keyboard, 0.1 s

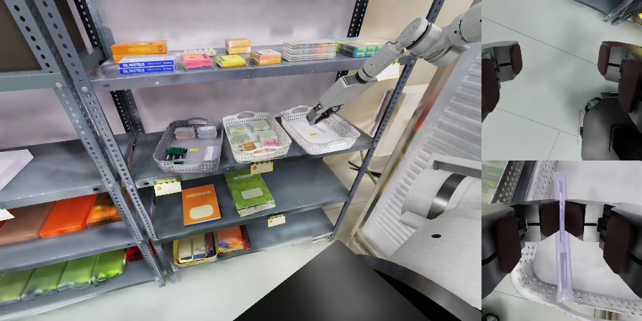R 311 436 838, -27 82 51, 91 3 42, 15. L -612 613 84, -14 96 25, 83 -3 55, 102. Base. Head -33 38. Camera 545, -1 61 79, 100 1 0

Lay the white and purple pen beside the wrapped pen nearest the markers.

R> a2 r3 s4 k1 e1 x1
